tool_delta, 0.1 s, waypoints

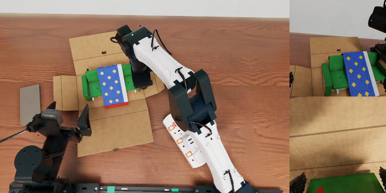R -15 711 381, 5 100 4, 16 3 -99, 86. L -224 560 200, 15 11 98, 99 -9 -14, 103. Camera 750, -1 92 39, 100 1 0

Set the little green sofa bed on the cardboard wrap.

R501505509498499500459 L500500500500500500500
